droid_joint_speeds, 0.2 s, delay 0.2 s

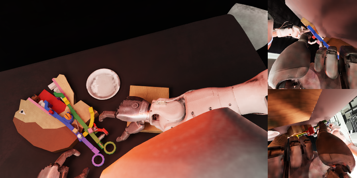R joints 68 -29 -20 92 -101 -29 -11, 351 76 57, -4 62 -78, -92 -33 -21, 79, tips -66 -47 199, -65 -141 200, -28 -77 96, -8 -81 89, 9 -88 81. L joints 2 -82 35 108 -71 -38 24, 276 213 62, 17 -81 -56, 96 25 -7, 48, tips -58 64 197, -56 122 198, -29 79 95, -10 81 92, 9 87 82. Camera 186 62 801, 34 -14 -93, -37 -93 0

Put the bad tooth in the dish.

[0.03, -0.04, 0.00, 0.06, 0.01, 0.03, -0.01, 0.14, 0.000, 0.000, 0.000, 0.000, 0.000, 0.000, 0.000, 0.000, 0.000, 0.000, 0.000, 0.000, 0.000, 0.000, 0.000, 0.00, 0.00, 0.01, -0.01, 0.00, 0.01, 0.00, 0.49, 0.000, 0.000, 0.000, 0.000, 0.000, 0.000, 0.000, 0.000, 0.000, 0.000, 0.000, 0.000, 0.000, 0.000, 0.000]
